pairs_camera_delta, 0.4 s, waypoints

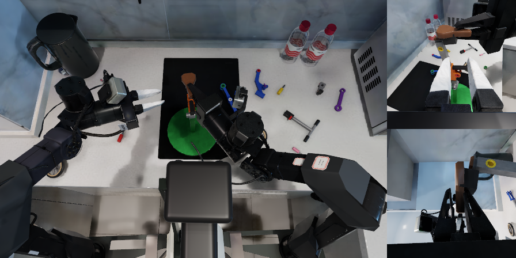R -6 -90 631, -61 -75 27, 1 33 94, 10. L -87 -78 628, 93 -27 23, 33 90 -28, 17. Camera 929, -1 -32 -95

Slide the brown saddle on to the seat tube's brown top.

R: position x=+0 y=-1 z=-3 rotation rx=+0.4 ry=-0.3 rz=+0.4 grip=-10 | L: position x=+0 y=+0 z=+0 rotation rx=-0.3 ry=-0.2 rz=-0.2 grip=-1
